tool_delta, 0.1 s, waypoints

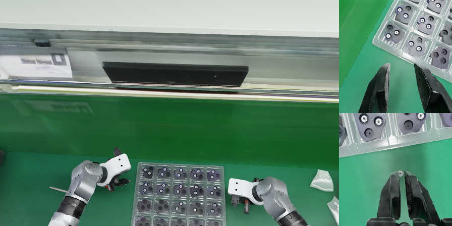R 221 978 235, -36 93 7, 22 1 98, 6. L -141 926 296, 53 82 21, 39 -2 -92, 30. Camera 1013, 0 87 50, 100 1 0

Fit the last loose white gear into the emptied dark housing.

R556482517500501500495 L500500500500499500501
